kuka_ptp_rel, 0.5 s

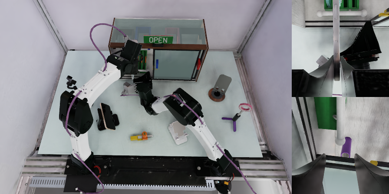R joints 45 143 82 51 37 -84, 502 23 60, 98 15 -14, 14 3 99, 45. L joints -31 109 100 -41 -19 -21, 441 99 195, 70 -2 -71, -3 -100 0, 10. Camera -169 6 955, 51 2 -86, 2 -100 -2

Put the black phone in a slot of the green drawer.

R: PTP_REL {A1 -1.35, A2 2.90, A3 5.52, A4 -2.48, A5 -1.30, A6 -0.30}
R: GRIP(44.2)
L: PTP_REL {A1 0.08, A2 -0.04, A3 0.07, A4 0.22, A5 0.16, A6 0.01}
L: GRIP(0.0)
